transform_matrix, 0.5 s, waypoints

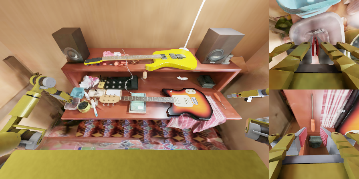R 531 -825 132, 50 0 -87, 0 100 0, 37. L 527 576 34, 18 -3 -98, -18 -98 0, 4. Base. Head 0 49. Camera 62 0 754, 66 0 -75, 0 -100 0
right matrix: -0.865 0.005 0.502 0.531 0.004 1.000 -0.002 -0.825 -0.502 0.000 -0.865 0.132; gripper: 0.037
left matrix: 0.968 -0.175 0.177 0.527 -0.173 -0.985 -0.029 0.576 0.179 -0.002 -0.984 0.034; gripper: 0.004
base: 0.000 0.000 0.000
head: 0.000 0.850

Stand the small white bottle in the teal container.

right gripper: 0.038
left matrix: 0.971 -0.168 0.172 0.528 -0.166 -0.986 -0.028 0.576 0.175 -0.002 -0.985 0.029; gripper: 0.019
head: 0.000 0.849
